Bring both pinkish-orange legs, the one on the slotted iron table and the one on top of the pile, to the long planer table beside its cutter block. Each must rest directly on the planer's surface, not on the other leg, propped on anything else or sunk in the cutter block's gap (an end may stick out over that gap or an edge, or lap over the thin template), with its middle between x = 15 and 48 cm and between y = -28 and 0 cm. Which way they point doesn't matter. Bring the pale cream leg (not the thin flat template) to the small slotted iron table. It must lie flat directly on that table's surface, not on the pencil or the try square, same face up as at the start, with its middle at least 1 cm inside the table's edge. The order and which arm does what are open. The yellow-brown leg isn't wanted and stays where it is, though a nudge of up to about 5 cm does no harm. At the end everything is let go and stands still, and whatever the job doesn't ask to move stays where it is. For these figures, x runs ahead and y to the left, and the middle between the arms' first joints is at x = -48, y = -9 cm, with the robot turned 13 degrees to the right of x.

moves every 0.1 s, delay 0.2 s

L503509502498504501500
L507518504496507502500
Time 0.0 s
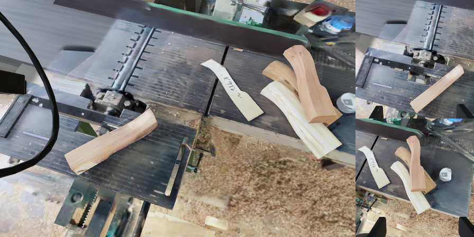C563 R611585307499588548600502499088 L431585309499587549600503496087

L514536509492515504500
L518547512490519505500
L521558515488524506500
L522560515487525506500
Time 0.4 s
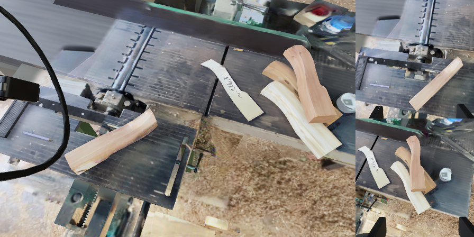C563 R611585307499588548600502499088 L435595312503591541598506480087

L523562515486526506500
L523562515486526506500
L523563515487526506500
L523562515487526506500
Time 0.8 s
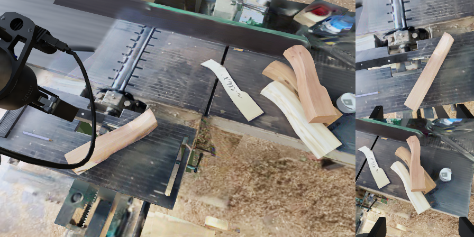C563 R611585307499588548600502499088 L443618317506597524586507449087

L522559515487525506500
L521556514488524506500
L516544511491518505500
L512532508493514504500
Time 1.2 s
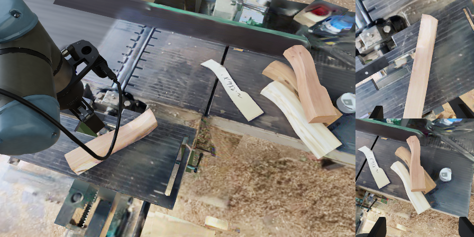C563 R611585307499588548600502499088 L451640322503600506565503424087

L505516504496507502500
L502506503499503501500
hold
hold
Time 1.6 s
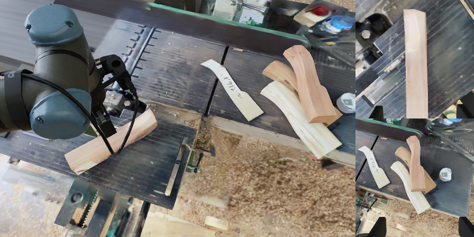C563 R611585307499588548600502499088 L454648324500600500555500416087

hold
hold
R500508508498500500500 L499508498
R499515516496500500500 L498517497
R498530531493501500500 L495536496
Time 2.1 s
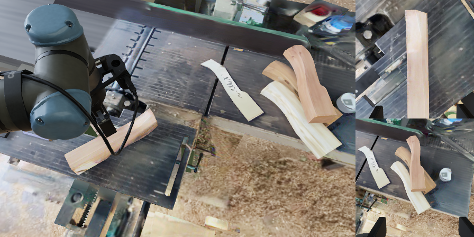C563 R611586309499588547600502499088 L454649324500600500555501417087

R498539541491502500500 L494549496
R498547549489502500500 L495559496
R497548551488501500500 L497559497
R497549552488501500500 L499548499
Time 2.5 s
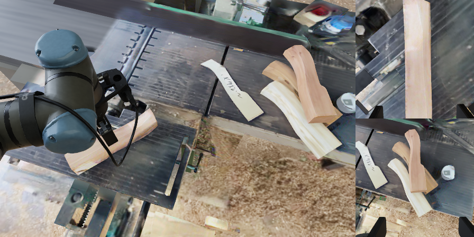C563 R611598321499593538600502496088 L452664323500600501556501417087

R497549553489502500500 L500536499
R498550552489502500500 L500522500
R497549552489502500500 L500517500
R497550552488501500500 L500509500499501499460
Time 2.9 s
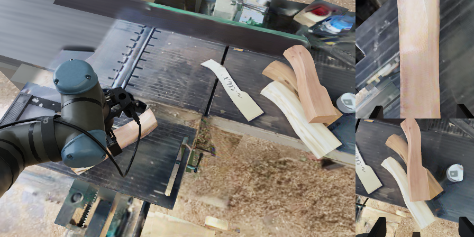C563 R609616340500597524600502494088 L452678323500600500556501417087

R497550553488502500500 L500505500499501499460
R498549550488501500500 L500501499500501500460
R498546548489502500500 L500500501500500500460
R498536537491501500500 L500500500500500500460
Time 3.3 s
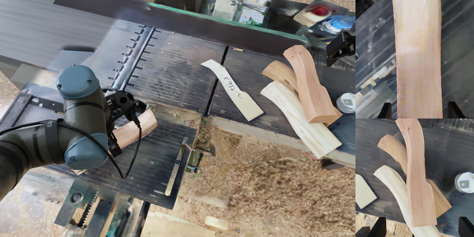C563 R608634359500600509600501492088 L452681323500600500555500416055

R499528528493501500500 L500500500500500500460
R500514513497500500500 L500490500500500500460
R500506506 L500479500500500500460
L500459501
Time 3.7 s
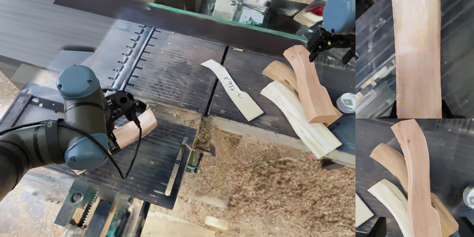C563 R608645370500600500600500491088 L452680322500600500555500416049

L500448502
L500451502
L500463501
L500481501
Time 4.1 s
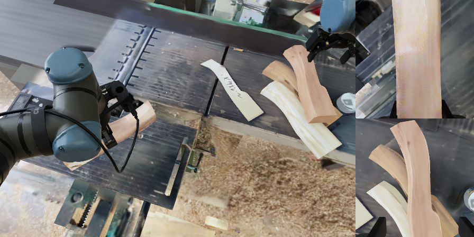C563 R608645370500600500600500491088 L452663322500600500555500416049

L500490502
L500499501
hold
hold
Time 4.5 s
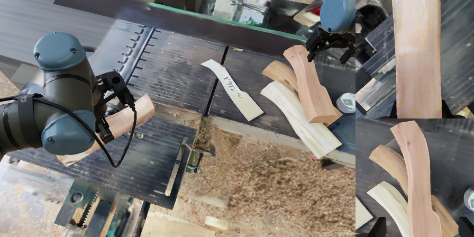C563 R608645370500600500600500491088 L452660323500600500555500417049

hold
R501511500 L503500510500497500490
R501521500 L507500520500495500490
R501543500 L515500540500489500490
R502557500 L520500553500486500490
R502557499 L524501565500483500490
R502546498 L524502567500483500490
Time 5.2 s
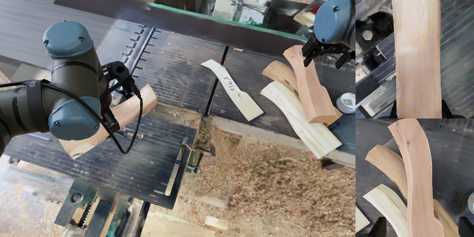C563 R608657371500600501600500492088 L456659335500600500564500423049

R501530498 L525502568500482500490
R501523499 L525501568500482500490
R501512499499501500460 L526502568500482500490
R501508499499501500460 L526502569500482500490
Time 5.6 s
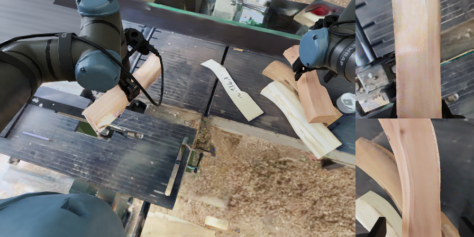C563 R608670371500600501600500492088 L465660359500600500580500440049

R501503498499501500460 L526505568499481500490
R500503499499500500460 L526506568499481500490
R500503499499500500460 L524518562500485500490
R500503499500500500460 L522528558500489500490
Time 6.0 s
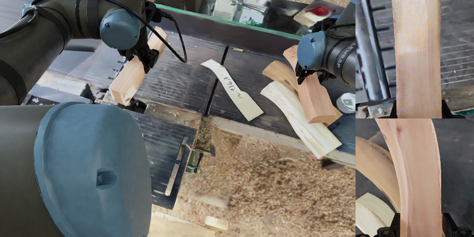C563 R608671371500600500600500491054 L475661384500600500592500460049

R500495496500500500460 L515536538500495500490
R499487494 L509536525
R497473490 L504531508
R496465489 L502526504
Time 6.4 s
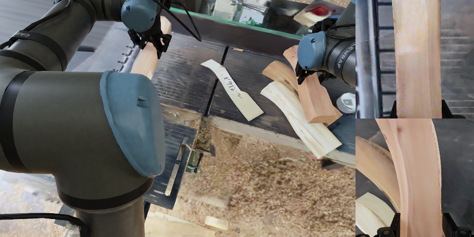C563 R608669370500600500600500491054 L481672400500600500595500469049

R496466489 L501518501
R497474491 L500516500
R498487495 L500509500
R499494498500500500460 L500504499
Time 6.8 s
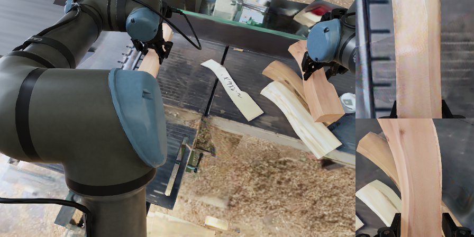C563 R607658366500600500600500491045 L481679402500600500595500469049

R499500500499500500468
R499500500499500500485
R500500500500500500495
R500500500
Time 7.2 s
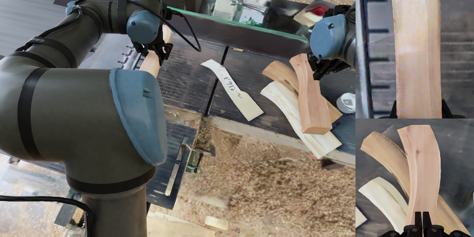C563 R607656366500600500600500491000 L481680402500600500595500469049

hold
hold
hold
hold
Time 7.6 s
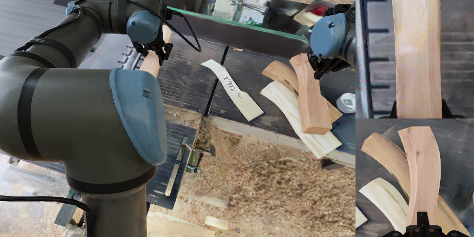C563 R607656366500600501600500491000 L481680402500600500595500469049

R500501497499502500540 L500501500500500500539
R500502495499504500540 L500501500500500500539
R500503492500506500540 L500490500500500500539
R500504491500507500540 L500479500500500500531
R500504491500507500540 L499457500500500500519
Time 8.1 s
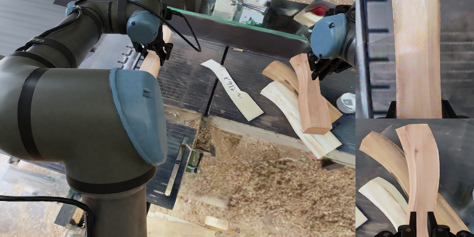C563 R607656365500600500599500487029 L481680401500600500595500469068

R500506492499507500540 L499443500501500500507
R500509493500506500532 L490436490
R499512495500505500519 L481439479
R499516497500502500505 L468452464
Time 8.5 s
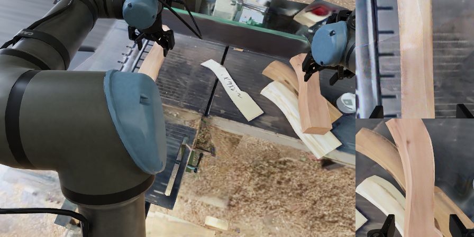C563 R607658362500600499598500479082 L481663400500600500595500469087

R499519499 L462464456
R500524499 L456478450
R500526499 L455483449
R500522499 L454489447
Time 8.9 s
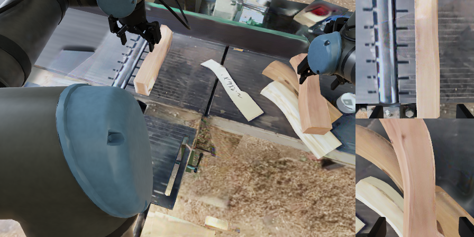C563 R607664361500600500597500477088 L468649386500600500595500469087

R500517499 L454490447
R500511499 L454490447
R500508499 L454490448
R500505499500500500460 L454491447
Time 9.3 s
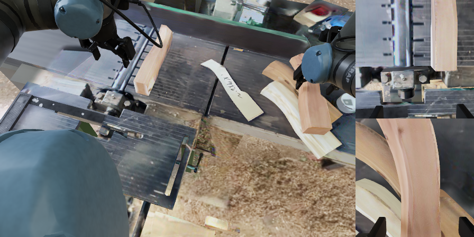C563 R607670361500600500597500477088 L451645366500600500595500469087

R500504499500500500460 L454491447
R500504499500500500460 L454491447
R500503500499500500460 L454491447
R500502499499500500460 L456492449
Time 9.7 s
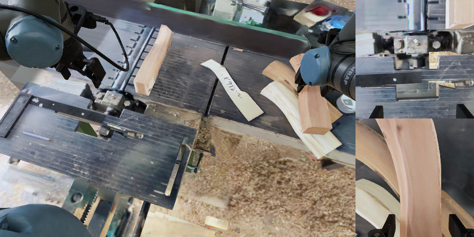C563 R607671361500600500597500477054 L434642347500600500595500469087

R500502499499500500460 L458492451
R500500499500500500460 L468493462
R500498499 L476495471
R500493499 L488497486
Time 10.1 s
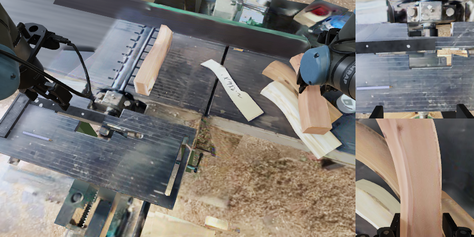C563 R607671361500600500597500477054 L419639329500600501595500469087

R500487499 L494499493
R500489501
R500494501
hold
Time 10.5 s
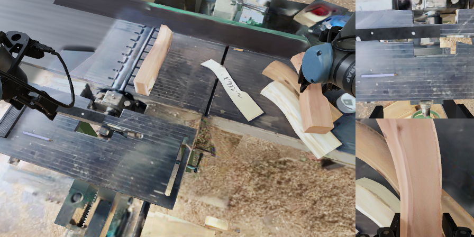C563 R607668361500600500597500477054 L416639326500600500595500469087

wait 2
R493493502
R487485504500501500490
R468476510500503500490
R455473515500504500490
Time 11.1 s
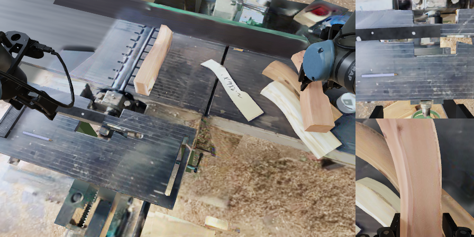C563 R604664362500600500597500476054 L416639326500600501595500469087

R438479520500504500490
R434489522500504500490
R429500522500505500490
R430502522500505500490
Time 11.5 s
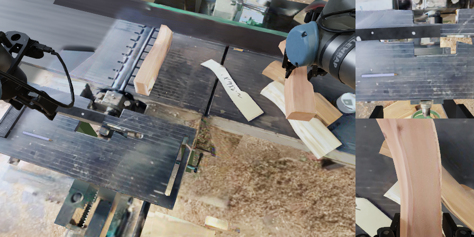C563 R586657368500600500596500472054 L416639326500600500595500469087

R430504522499505500490
R430504522499504500490
R430505522500504500490
R430505522500504500490
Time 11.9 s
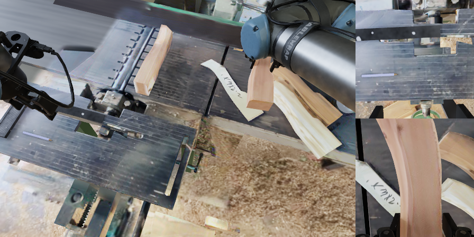C563 R560658377500600500594499466054 L416639326500600500595500469087

R430505522500505500490
R430504522499505500490
R430509521500505500490
R431513522500504500490
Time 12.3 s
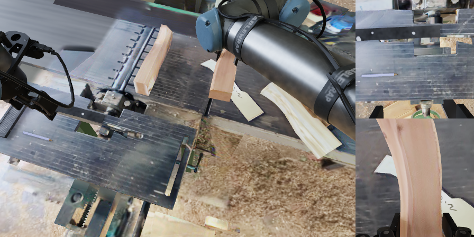C563 R535659385500600500592500461054 L416639326500600500595500469087

R439528519500503500490
R447538517
R468545509
R482542505
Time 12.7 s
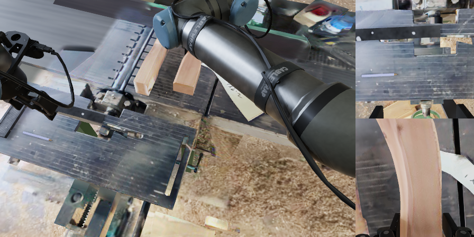C563 R511669393500600500590500457054 L416639326500600500595500469087

R496534500
R498529499
R500520499
R500517499
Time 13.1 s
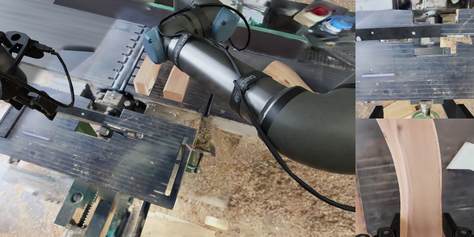C563 R508679394500600500590500457054 L416639326500600500595500469087

R500510499
R500506499
R500503500
R500502500
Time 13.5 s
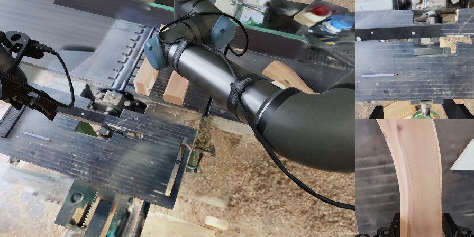C563 R508682394500600500590500457054 L416639326500600500595500469087

R500502500
R500502499
R500502499
R500502499
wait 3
R499502500500501500534
R499502500500501500534
R500491500500501500534
R500480500499500500524
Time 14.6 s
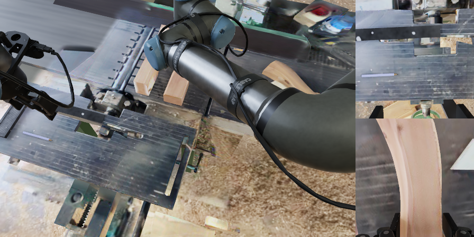C563 R508683394500600500590500456063 L416639326500600500595500469087

R502458498499500500511
R504442498
R522441487501496500500
R536449479501492500500
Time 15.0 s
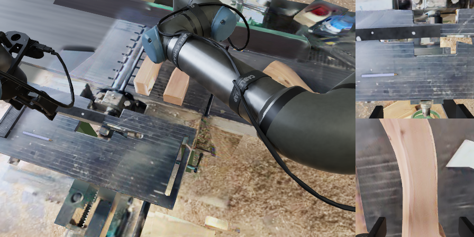C563 R508671393500600499590499456087 L416639326500600500595500469087

R553468467500487500500
R557480465500485500500
R561493461500483500500
R561496462500483500500
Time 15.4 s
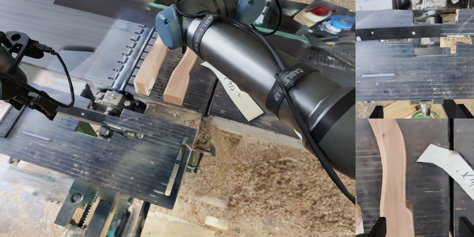C563 R524657383500600499595499469087 L416639326500600500595500469087

R561499462500483500500
R561499462500484500500
R561499461501484500500
R561499461500484500500
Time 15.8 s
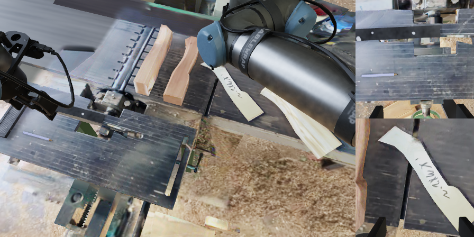C563 R546657368501600499600499490087 L416639326500600500595500469087

R561499461500483500500
R561500462500483500500
R562499462500483501500
R561500461500483501500
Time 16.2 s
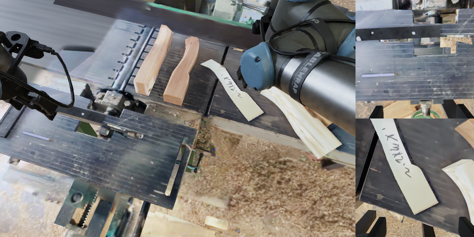C563 R568657354501600499599499512087 L416639326500600500595500469087

R561499461500483500500
R560500461501484500500
R559500463500484500500
R557500463500485500500
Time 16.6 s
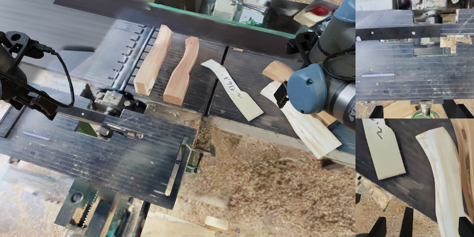C563 R593657338500600500594500535087 L416639326500600500595500469087

R544500472500488500500
R534500478500491500500
R516500490500496500500
R508499495
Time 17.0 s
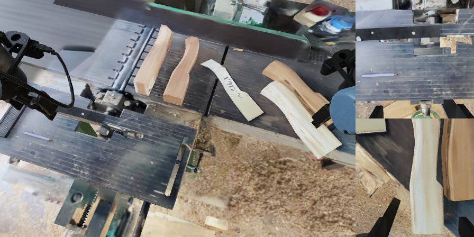C563 R608657328500600500588500548087 L416639326500600500595500469087

hold
hold
hold
R503510498
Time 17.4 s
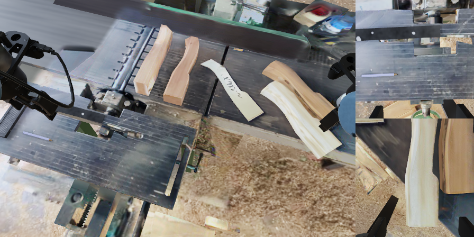C563 R609657327500600500588500548087 L416639326500600500595500469087

R506520496
R507542495
R506555496
R503556497
R502545498
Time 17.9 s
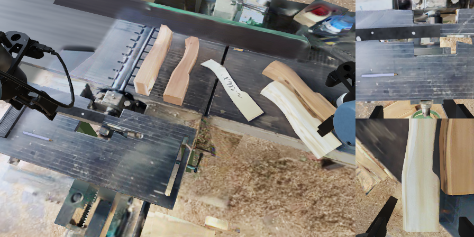C563 R610669326500600500588500548087 L416639326500600500595500469087

R500529499
R500521499
R495510497500503500491
R490505494500506500491
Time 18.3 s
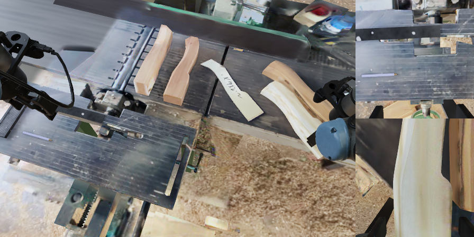C563 R611682326500600500588500548087 L416639326500600500595500469087

R485501492500509500492
R484500493500509500500
R487501494500507500500
R490501495500505500500
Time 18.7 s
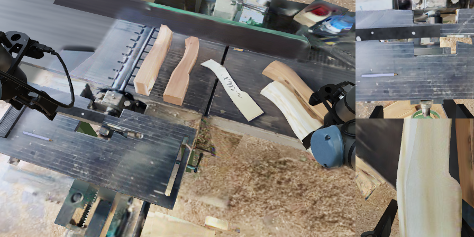C563 R607683323500600500592500540078 L416639326500600500595500469087

R492501506
R492500518
R488500535500504500500
R484501543500509500500
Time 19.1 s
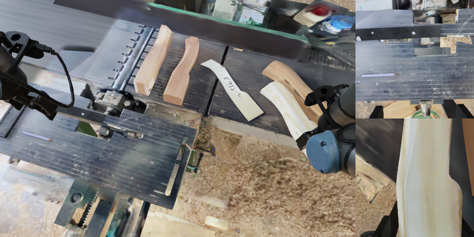C563 R603683325500600500593500536078 L416639326500600500595500469087

R483501540500511500500
R485501531500509500500
R490501519499506500500
R492501514499505500500
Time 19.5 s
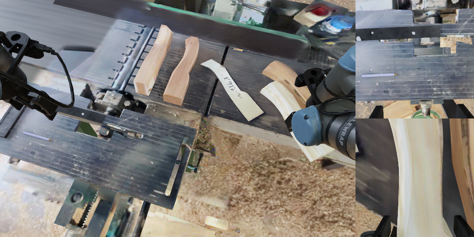C563 R598683340500600500597499524078 L416639326500600500595500469087

R497502507499503500460
R500501503500501500460
R502501501500500500460
R503501501500500500460
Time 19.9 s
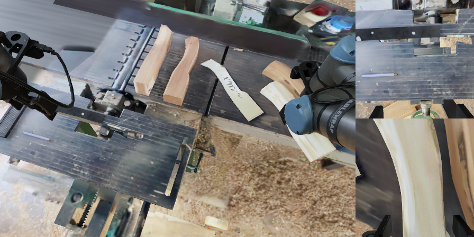C563 R597683343501600500598500521059 L416639326500600500595500469087

R503501501500500500460
R502501501500500500460
R501490500500500500460
R500479500
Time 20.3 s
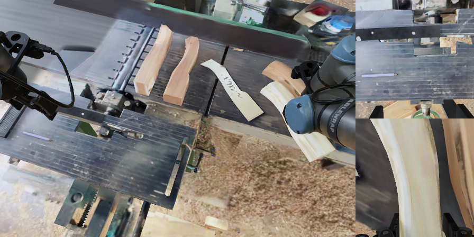C563 R597683343500600500598500521055 L416639326500600500595500469087

R500460501
R500449502
R500452502
R500462501
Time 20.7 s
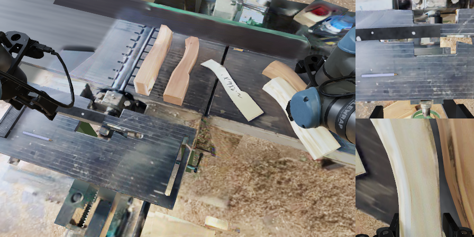C563 R597669343500600499598500521055 L416639326500600500595500469087

R500481500
R500491500
hold
hold
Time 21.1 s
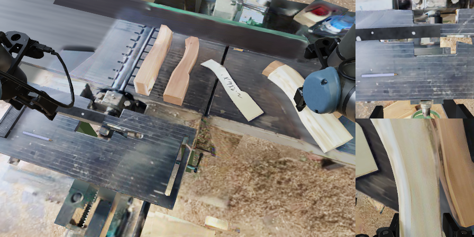C563 R597662343500600499598500521055 L416639326500600500595500469087

R490499501
R481498503
R459496505500498500490
R446495506
R432496506500497500490
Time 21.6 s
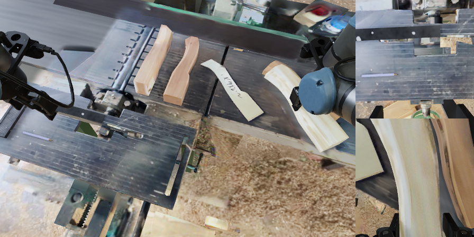C563 R591661344501600500598500521055 L416639326500600500595500469087

R431496507
R428496507500497500490
R428495507
R428496504499497500490
